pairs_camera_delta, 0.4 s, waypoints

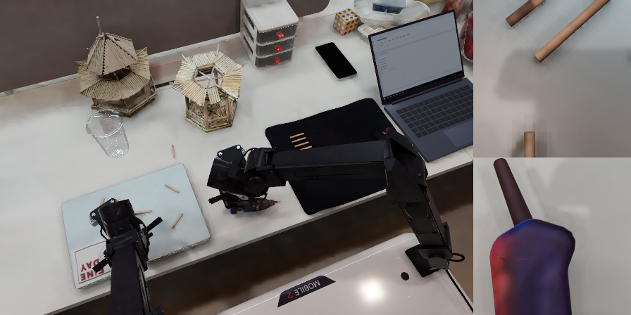R 6 85 922, -14 16 98, 92 -33 19, 38. L -254 196 856, -32 15 93, 76 -55 35, 3. Camera 872, 0 -53 -85

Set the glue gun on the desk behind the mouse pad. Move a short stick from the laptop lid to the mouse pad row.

R: position x=+79 y=-131 z=+62 rotation rx=+0.4 ry=+0.5 rz=+1.2 grip=-38 | L: position x=+69 y=-39 z=-13 rotation rx=-0.3 ry=+8.0 rz=+12.1 grip=-3
